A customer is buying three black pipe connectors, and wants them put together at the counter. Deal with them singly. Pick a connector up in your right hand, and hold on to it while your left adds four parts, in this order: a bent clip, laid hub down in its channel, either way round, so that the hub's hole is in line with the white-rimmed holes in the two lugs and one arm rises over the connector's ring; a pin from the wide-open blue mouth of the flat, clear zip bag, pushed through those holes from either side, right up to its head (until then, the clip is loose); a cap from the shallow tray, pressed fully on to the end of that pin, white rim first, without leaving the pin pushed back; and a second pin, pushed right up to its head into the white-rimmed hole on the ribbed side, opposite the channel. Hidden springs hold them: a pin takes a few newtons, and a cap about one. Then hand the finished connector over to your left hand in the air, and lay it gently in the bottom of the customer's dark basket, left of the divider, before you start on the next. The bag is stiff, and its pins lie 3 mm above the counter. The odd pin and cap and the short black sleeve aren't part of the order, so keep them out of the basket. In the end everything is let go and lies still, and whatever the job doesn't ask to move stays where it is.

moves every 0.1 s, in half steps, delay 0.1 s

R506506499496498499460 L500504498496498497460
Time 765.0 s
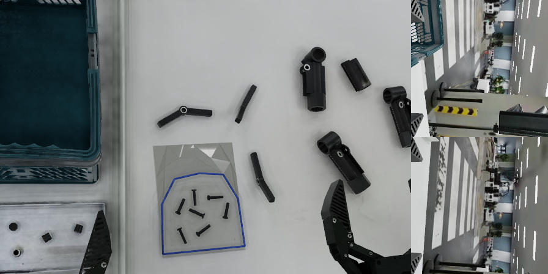C569 R593650297490506599599495511107e614619152 L495636283527504596596494473106e486616136

R514512498492494497460 L501510496491498495460
R546534491479482493460e601484499 L500528484473492480460e466478481
R573556485465470489464e650472508 L500546476456486469460e459472476
R594568480459460480481 L512558463445486463460
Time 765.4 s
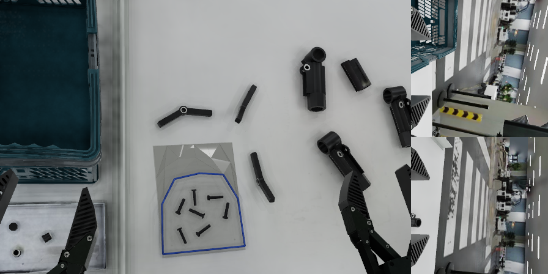C569 R599657296481518596598495521067e625617152 L494641282522515596596480481067e483614135

R604572479452458481490 L508558463440482457468
R614574483452458481500 L502562462435482460480e482516528
R613568489454460481500 L497562463430486465492e466534564
R587566499466472483500 L493568463423500486500
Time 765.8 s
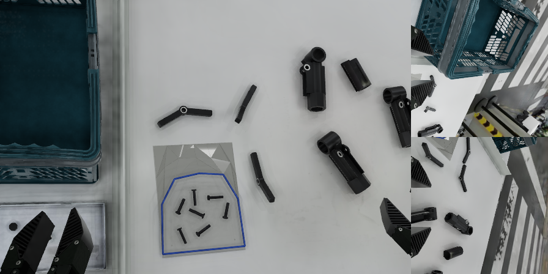C569 R617673290457552574585497552053e652610161 L498657272522552582585448510033e481615138

R555556510477482489500 L491570466419512498500
R512556516488490496500 L488566472422524509500e397524675
R494550525 L489572466417532514500e361486683
R483538518 L490574462419534516500e364458680
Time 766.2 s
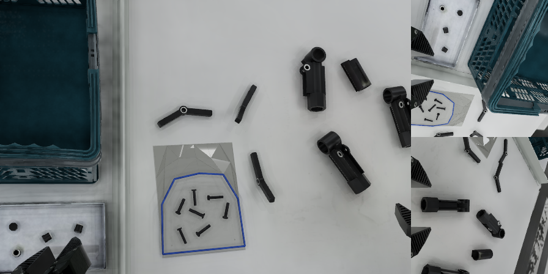C569 R626684292453564560578499562053e661607173 L499670264529584545585455529031e470621161

R488526512 L485572463425532517500e400446669
R495512507 L487548480454520513500
R498504502 L499522494479510507500
L500508498493504503500e482482524
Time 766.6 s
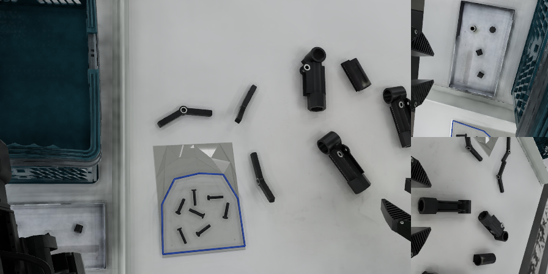C569 R624689294452564560578500562053e659610177 L497681258526597501593475528031e453615187

Le480484509
L496500499
hold
hold
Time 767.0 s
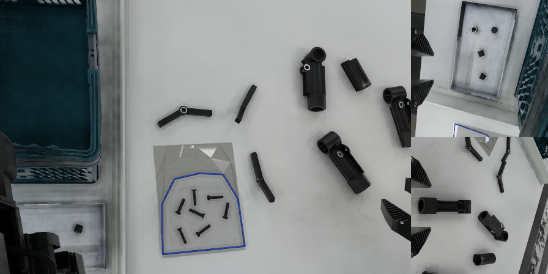C569 R624689294452564560578500562053e659610177 L497681258525597499593477528031e451613190

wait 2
R497506504 L507500509504502501495
R495510505 L514500516508504501495
R486526514 L552496546522514501500e505498523
R479540521498502500500 L580496573534522503500e517504535
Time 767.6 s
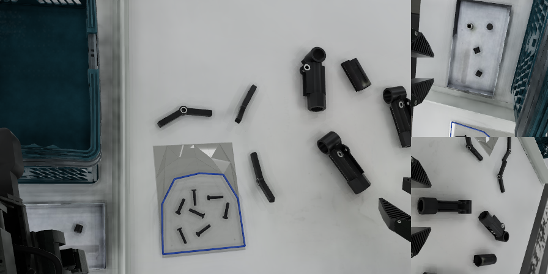C569 R623690295453564560578499562053e658611178 L500682261523597503594476524028e452614191

R474544524 L600492590544530505500
R476540525 L613492596548532503500
R482538524 L619490597548532503500
R485538522 L617490596548532505500
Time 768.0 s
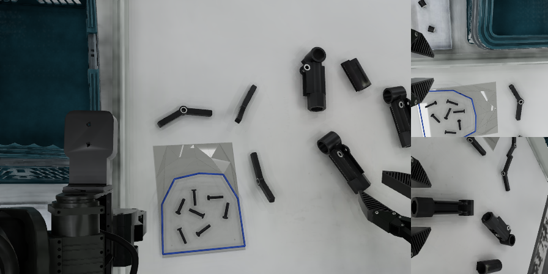C569 R619699299453565560579500561053e653615184 L518682280523593530597477498027e459616198

R489528517 L617490596548532505500
R492518511 L617490594548532505500
R495510505 L614494590546532505500
R495506503 L612498588544532507500
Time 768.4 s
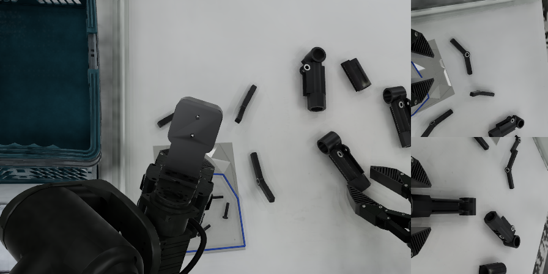C569 R617704302453565560579500561053e650618188 L541679302528578556594487470027e469618206

L589510570536524505500
L569518553526518504500
R500500500500502500460 L537538534512510504500
R500500500500502500460 L520544525
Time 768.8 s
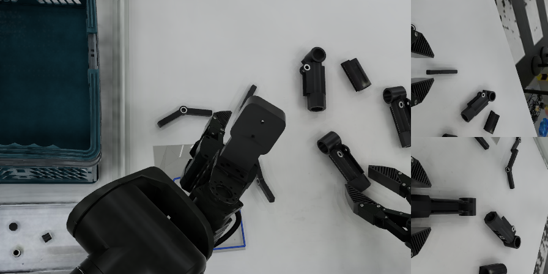C569 R617704303454565560579500561048e649618188 L557681316536564568589499453027e476618213

R498500500500500500460 L506538515
R500498500500500500471 L503526509
R500498500500500500471 L501510504
R500498500500500500471
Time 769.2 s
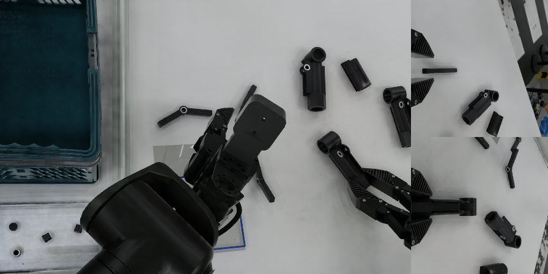C569 R617704302454565560579500561030e649618188 L559687319536564568588500453027e481618216

hold
hold
R502490498 L504506503
R503480494 L507514505
R508456489502498500490 L514528512
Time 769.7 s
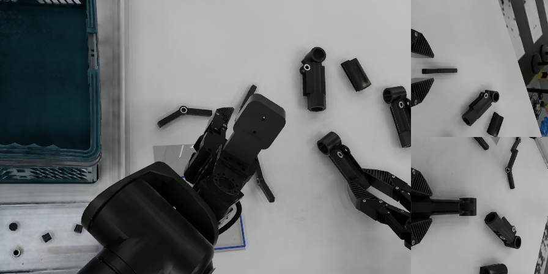C569 R617703302454565560579500561030e650617187 L560688319536564568588500453027e482618216

R510438485 L520538517
R492438473502476498490 L516542517
R472446459503454496490 L511544518
R456452445505432493490 L506540515
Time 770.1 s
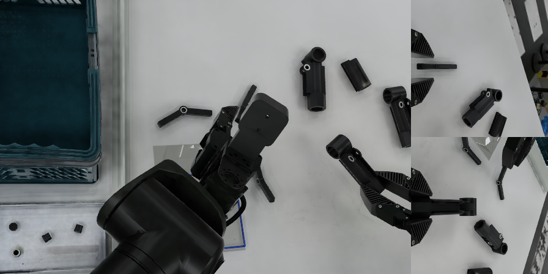C569 R616693297447565555572499570030e656613184 L563695322537564568588500453027e489617219

R441452433505416491490 L504532513
R441454435505416491490 L501522508e515488518
R446456441505420493490 L499514506e508488517
R463470462505444495490 L497506504
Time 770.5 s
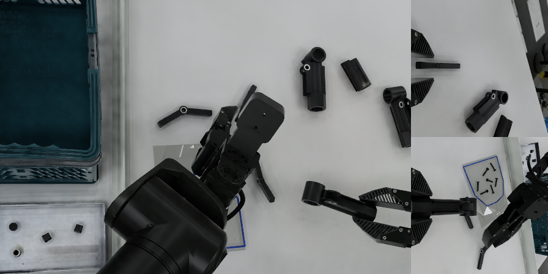C569 R604683283428567520522494597030e665605191 L565700325537564567588499453027e494616221

R482482485505470497490
R493494493500488498490 L502500500498500500474
L500500500498500500474
L500500500500500500481
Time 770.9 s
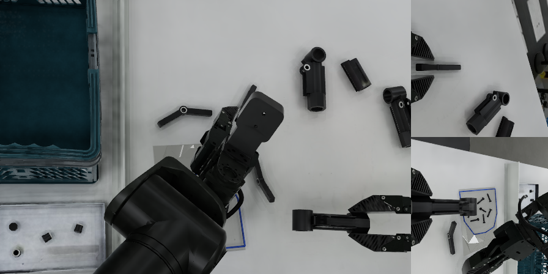C569 R600680279427568507502492600030e665604197 L564701325536565567588500453014e494615223

L500500500500498500492
L500500500500498500492
L500500498500500500492
hold
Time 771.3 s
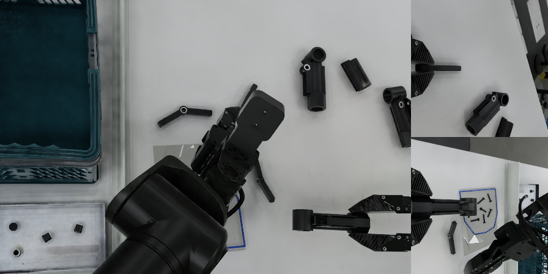C569 R600680279427568506501492600030e666604197 L564700325536564568588500453009e494615223

hold
L498504498
L498504498
L499496496
L497490495
L495470491
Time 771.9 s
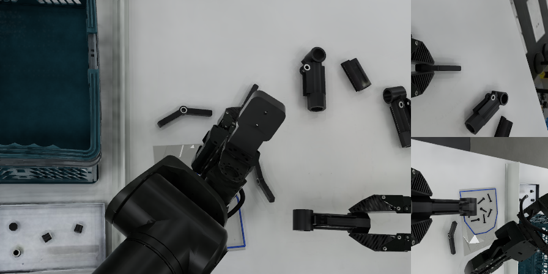C569 R600680279427568506501492600030e666604197 L564700325536564567588500453009e493615222

L496454487
L509440467505522495492
L520436446508542489492
L525434417512562486492
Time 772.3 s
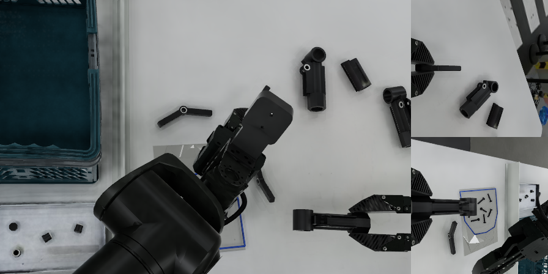C569 R600680279427568506501492600030e666604197 L565690320545562564583498444009e483615221

L539418399517578480492
L539416391517584480492
L537416390517584480492
L533424404517576482492
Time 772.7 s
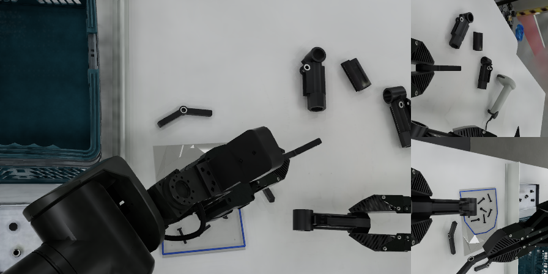C569 R600680279427568506501492600030e666604197 L574674298581548533539497408009e466609219

L527438417515566484492
L513472455507540491492
L508500485505518497492
L503514496
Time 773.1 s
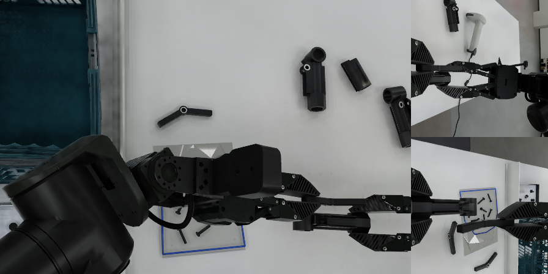C569 R600680279427568506501492600030e666604197 L578664284593537502501503400009e465606223

L502514500
L500510500
L502506498
hold
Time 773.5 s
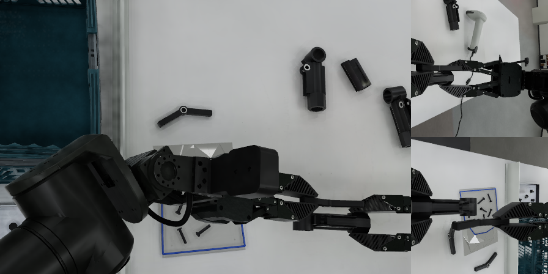C569 R600680279427568506501492600030e666604197 L579666284593537501499504400009e467607223

hold
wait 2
L501502492
L502504488
L501510478504498501492
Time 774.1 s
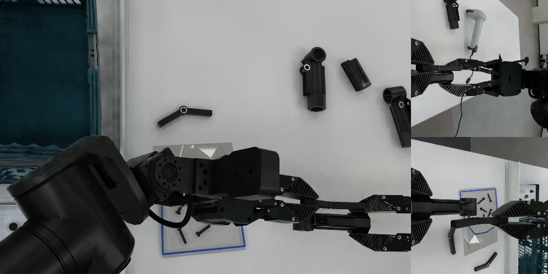C569 R600680279427568506501492600030e666604197 L579666283593537500499504400009e467607223

L502512470506498501492
L502512472
L502508486
L500512498502500502492
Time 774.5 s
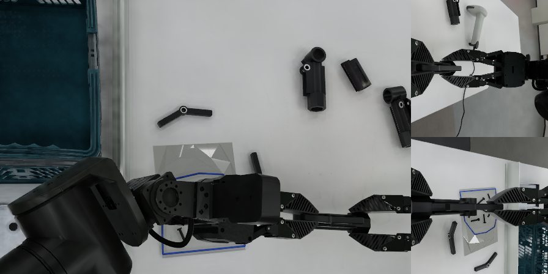C569 R600680279427568506501492600030e666604197 L580668279593538502499506400009e465608221

L500518502
L502514502501498506492
L502512500500498512492
L504500499501500518492
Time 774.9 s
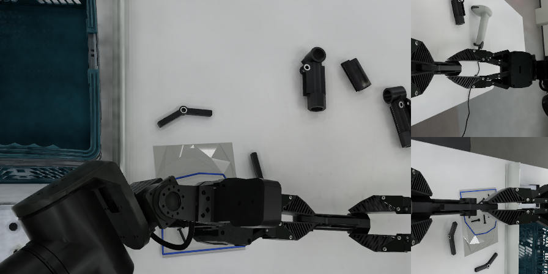C569 R600680279427568506501492600030e666604197 L580671279591541503500507400009e465608221

L502498500500500524492
L500498500501500518492
L500498500500500510492
hold
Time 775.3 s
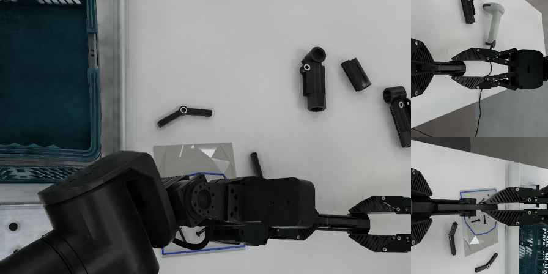C569 R600680279427568506501493600030e666604197 L581671279585552503499507400009e464605224

hold
hold
hold
L498502500496498499492
L498506500492496499492
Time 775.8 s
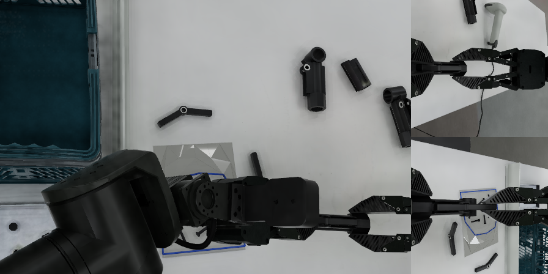C569 R600680279427568506501493600030e666604197 L581671279585553503500507400009e464604224

L498504500493496503492
L500506500497498510492
L500504500499498520492
L500504498500498526492
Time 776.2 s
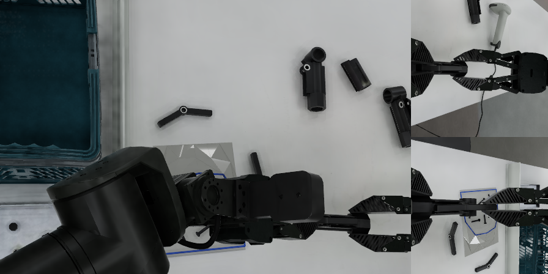C569 R600680279427568506501493600030e666604197 L581671279582557503502503400009e464604225

L500502498501500520492
L500500500500500510492
L500502500
hold
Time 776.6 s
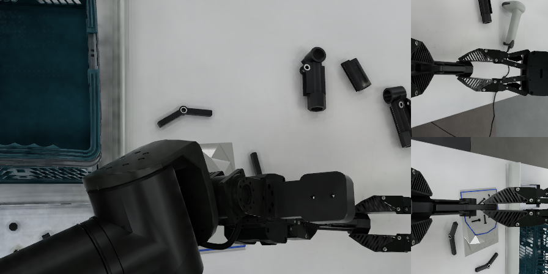C569 R600680279427568506501492600030e666604197 L581671279576565504502504400009e466601229

hold
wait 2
L500502498500500502514
L498502498500500502513
L494496499500500500511
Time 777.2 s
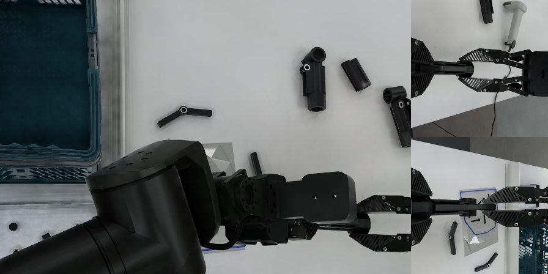C569 R600680279427568506501492600030e666604197 L581672279575566504502503400013e466601229

L491484503500500498505
L475472502
L463458503
R498502500500502500490 L459474504503494496500
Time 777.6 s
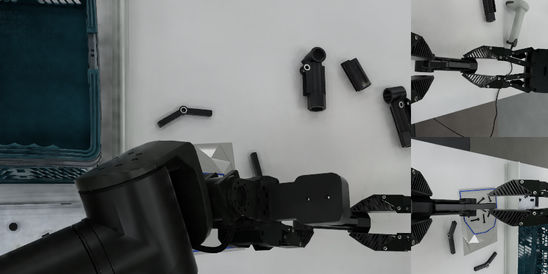C569 R600680280427568506501492600030e665604197 L577670277574567503502502400021e462600227

R494502501500504502490 L464494501503486496500
R473508508497516510490 L439532487501468492500
R454512513494530515490 L414556479500452488500
R439516515491538519490 L392580466498444488500
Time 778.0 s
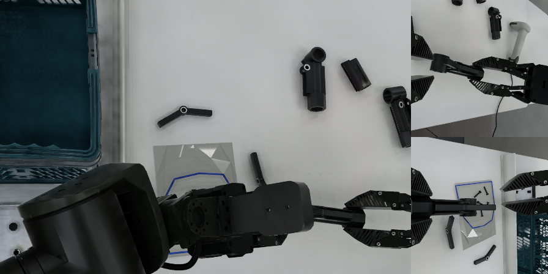C569 R597680282425565512511493599030e664606196 L566671278575563518520505402021e453600219

R433516516491542521490 L392576464498442486500
R444514512493534517490 L410568466498452488500e469522394
R457510506494524513490 L431560475497462491500e490522420
R479506505497514508490 L470546496499478494500
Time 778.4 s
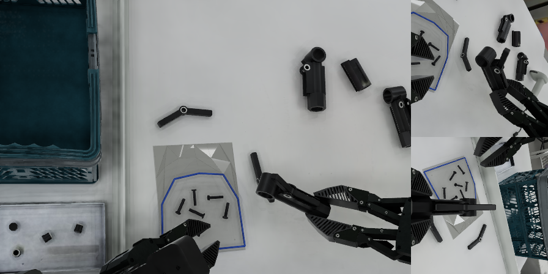C569 R585683285423557529536501593030e657612190 L546686273568558545554501416021e444604198

R490502499 L497542508500490498500
L512522514
L509512509
L503504509
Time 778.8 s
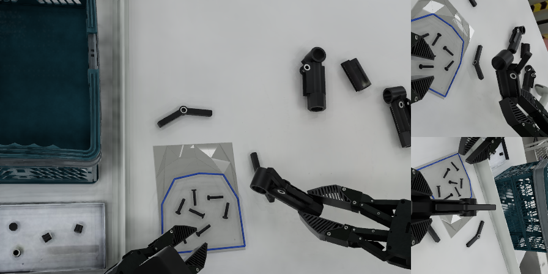C569 R583684286423555532540503592030e655614188 L545694273566557549560500420021e447608194

L503498505
L501494504
L501494504
L501494504
L501494504
L501494504
L501494504
L500496502
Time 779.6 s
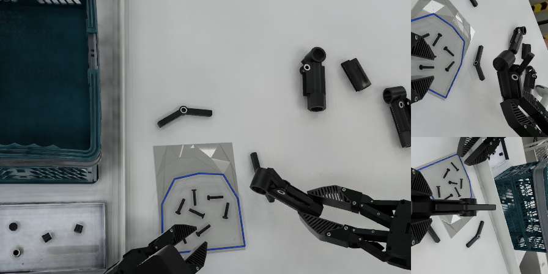C569 R583684286423555532540503592030e655614188 L545694273566557549560500420021e447609194

L500496502
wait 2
L501504504
L505510507
L513524510
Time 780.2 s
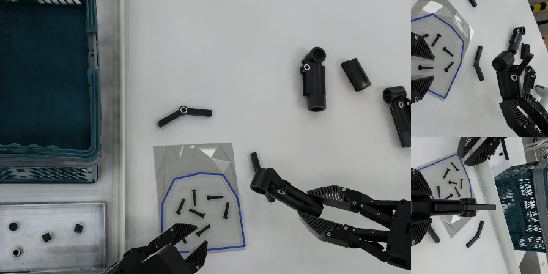C569 R583684286423555532540503592030e655614188 L545695274566557550560500420021e448609194

L520536513
L519534511
L513526510
L507518509
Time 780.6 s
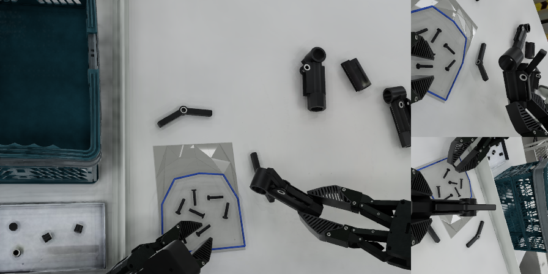C569 R583684286423555532540503592030e655614188 L548701276566556550560500420021e453613196

L507514507
L505510505
L504506503
L502504502
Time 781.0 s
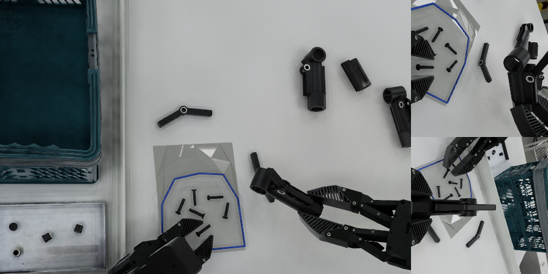C569 R583684286423555532540503592030e655614188 L550703277566556550560500420021e456615197

hold
L500502500500500500479
L500502500500500500479
L500502500500500500486
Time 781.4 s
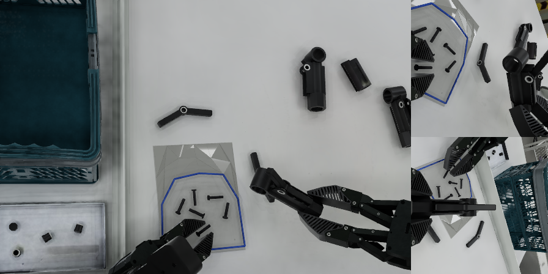C569 R583684286423555532540503592030e655614188 L550703277566556550560500420011e456615197

L500502498500500500494
L500502498500502500494
L498502498500500500494
hold
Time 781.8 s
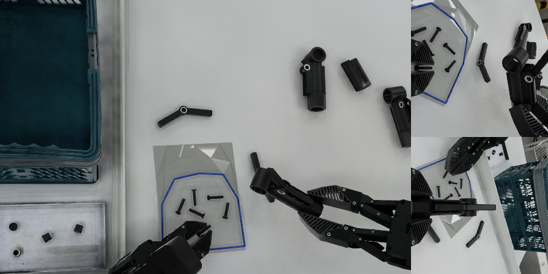C569 R583684286423555532540503592030e655614188 L550703277566556550560500420007e456615197

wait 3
L498498498
L498492498
L495472495
L493456495
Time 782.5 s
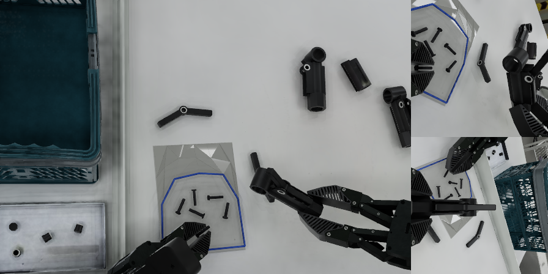C569 R583684286423555532540503592030e655614188 L549702276566556550560500420007e455614196

L504448501495494491494
L516446504489486482494
L537440510479470466494
L549438511470458455494
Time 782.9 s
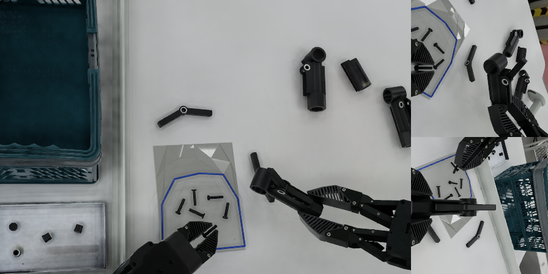C569 R583684286423555532540503592030e655614188 L550693276567553552566488426007e452612194

L563432509467454449494
L563430511468452447494
L555440512473460453494e548536453
L545452509477466462494e549532457
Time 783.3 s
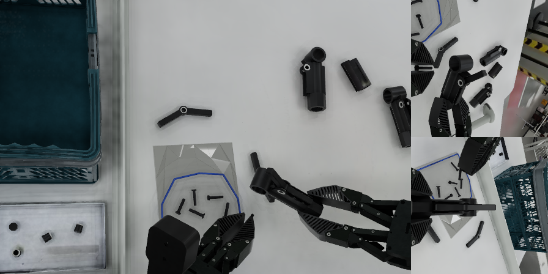C569 R583684286423555532540503592030e655614188 L562680278565543562575449457007e457618188

L526472516487478480494
L519484519495492491494
L509494524
L505496519
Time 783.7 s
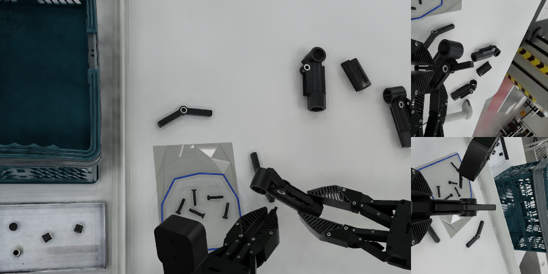C569 R583684286423555532540503592030e655614188 L568675281563540567571436472007e464622184

L502496510
L501496506
L499496506
L499496506
L499496506
L501496504
L501496504
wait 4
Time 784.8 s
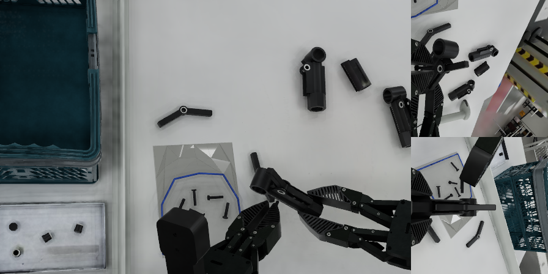C569 R583684286423555532540503592030e655614188 L568675282563540567571436472007e465622185

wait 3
L501500504
L503498509
L502496510
L502498510502500498494
L501500506
L499500504
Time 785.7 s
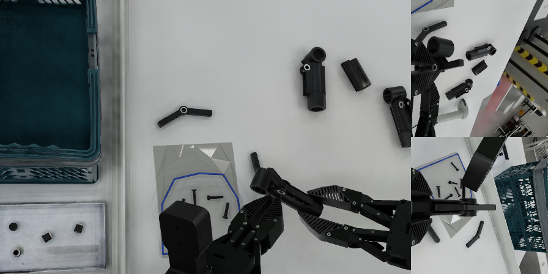C569 R583684286423555532540503592030e655614188 L569675284563539567571436471007e465622186

hold
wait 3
L502500502
hold
L503500505
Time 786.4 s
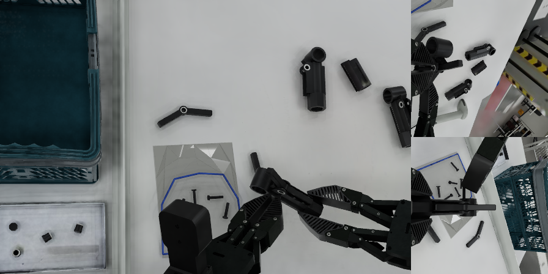C569 R583684286423555532540503592030e655614188 L569675285563539567571436471007e466622187

L503500507
L503500507
L501500504
hold
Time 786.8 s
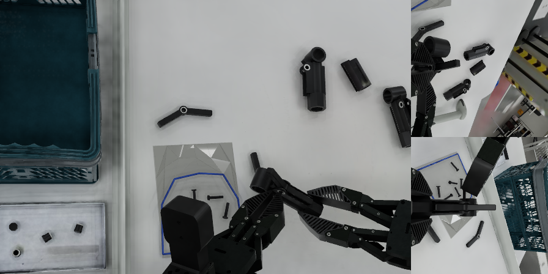C569 R583684286423555532540503592030e655614188 L569674286563539567571436471007e467623187

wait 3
L502500502
L501500504
L503500509
L506502513
L506502513
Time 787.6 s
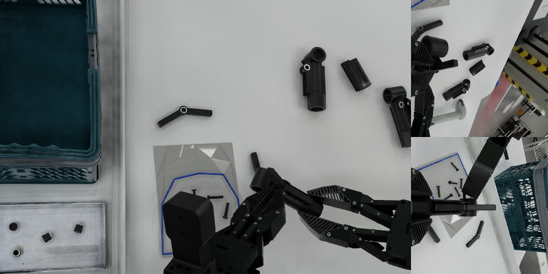C569 R583684286423555532540503592030e655614188 L570675287563539567571436471007e467623188

L506500513
R496500497 L502500510
R496500497 L501500506
L498500500
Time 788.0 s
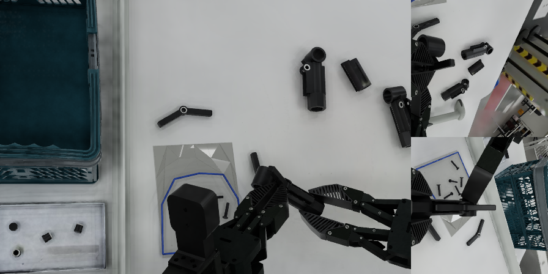C569 R584684286423555532540502591030e655614188 L571675289563539567571436471007e469623190

L495500493
L495500493
L497500495
hold
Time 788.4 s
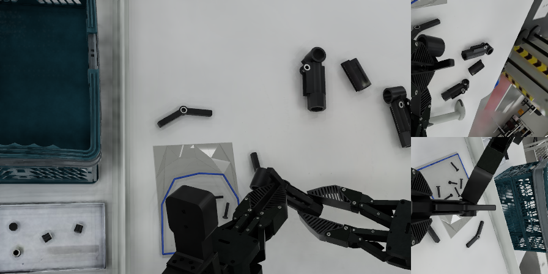C569 R583684286423555532540503592030e655614188 L570675289563539567571436471007e468623189

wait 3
L500502500500500500514
L500500500500500500507
L498500498500500500505
L499502494
